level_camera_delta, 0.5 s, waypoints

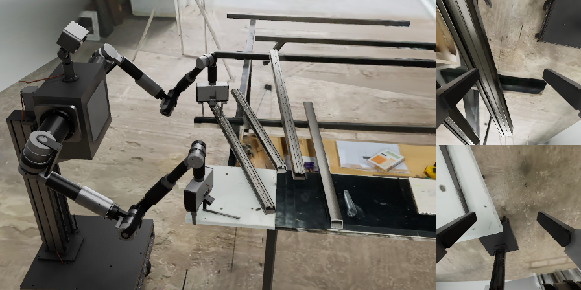R -66 1175 1272, -1 100 0, -39 0 -92, 82. L -27 1174 1988, -1 100 0, -100 -1 -7, 82. Base. Camera 1241, 0 56 83, 100 0 0

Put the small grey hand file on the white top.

R500500500500500500500 L500500500500500500500 B518517527
